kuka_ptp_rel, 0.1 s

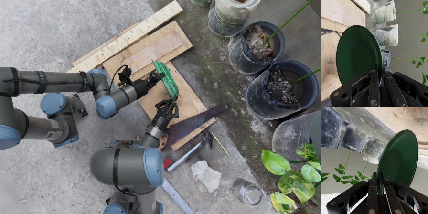R joints -32 -126 -137 78 61 160, 508 23 210, 87 48 -8, -48 80 -37, 12. L joints -103 -88 -139 20 107 -99, 498 127 287, 89 10 -44, 44 4 90, 11. Camera 339 -129 1202, 9 15 -99, 86 -52 0

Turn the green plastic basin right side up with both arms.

R: PTP_REL {A1 -0.26, A2 1.50, A3 -0.37, A4 -2.94, A5 0.40, A6 1.87}
R: GRIP(0.0)
L: PTP_REL {A1 0.18, A2 0.49, A3 1.17, A4 -3.21, A5 -0.21, A6 -0.05}
L: GRIP(0.0)
